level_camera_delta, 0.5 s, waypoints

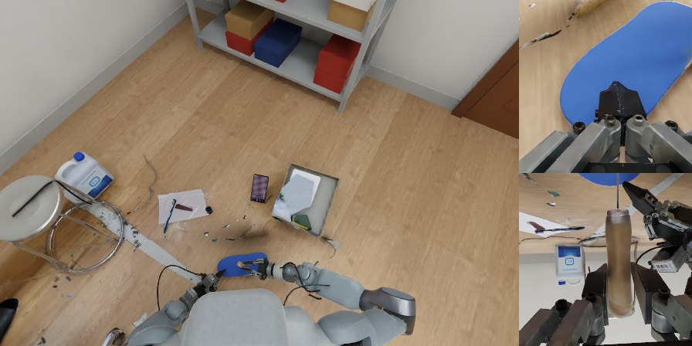R -93 1318 199, -90 39 18, -20 0 -98, 21. L -195 1436 195, 60 48 64, 73 0 -69, 0. Camera 1481, -1 89 45, 100 2 0

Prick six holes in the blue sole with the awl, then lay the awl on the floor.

R560509512497497474479 L487453484501500498567
